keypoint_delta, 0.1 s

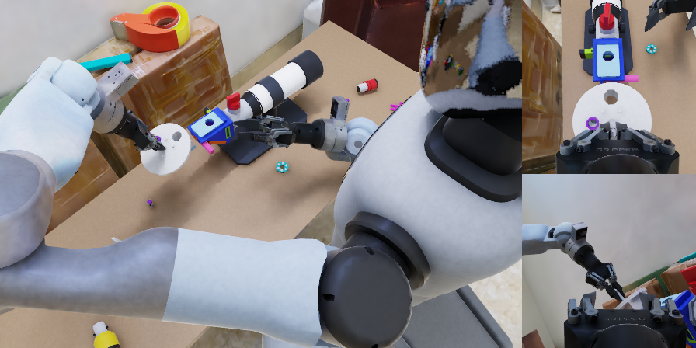R -48 740 558, -97 -23 -9, -19 49 85, 65. L -223 766 530, 29 92 27, 63 2 -77, 10. Camera 1415, 0 86 51, 100 0 0

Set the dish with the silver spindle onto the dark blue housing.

R498507490495502506501516510 L502498503491500508504500493
